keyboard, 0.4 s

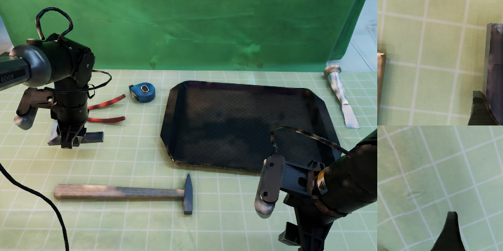R 175 427 172, -12 99 12, 34 -7 94, 60. L -252 468 376, -25 97 1, -10 -4 99, 23. Camera 528, 1 75 66, 100 -2 0

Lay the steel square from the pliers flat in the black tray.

L> f1 x23
